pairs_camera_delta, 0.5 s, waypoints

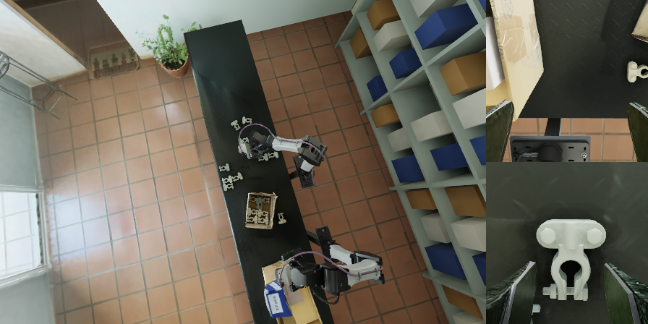R 58 -56 1340, -54 30 79, -26 -95 18, 50. L 214 452 936, -50 29 82, -24 -95 19, 87. Camera 1331, 0 -18 -98

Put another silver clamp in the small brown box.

R: position x=-1 y=+0 z=-3 rotation rx=+0.1 ry=-0.1 rz=+0.0 grip=-50 | L: position x=+0 y=+0 z=+0
